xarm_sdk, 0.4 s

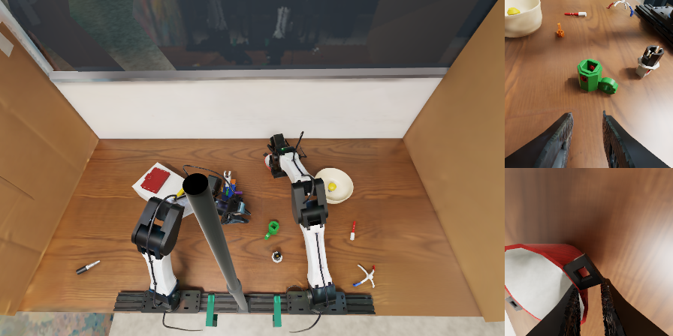R 543 -136 45, 34 7 -94, -92 -19 -35, 21. L 292 -5 88, -16 -87 -46, -98 17 1, 25. Camera -91 -44 1017, 55 2 -83, 1 -100 -1
right.set_servo_cartesian([543.1, -136.0, 45.3, -159.7, -0.3, -78.5])
right.set_gripper_position(186)
left.set_servo_cartesian([291.5, -4.7, 88.0, 179.4, -62.4, -99.5])
left.set_gripper_position(216)

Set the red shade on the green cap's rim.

right.set_servo_cartesian([546.7, -134.9, 47.1, -158.8, 0.0, -78.5])
right.set_gripper_position(190)
left.set_servo_cartesian([291.5, -4.7, 88.0, 179.3, -62.5, -99.5])
left.set_gripper_position(224)
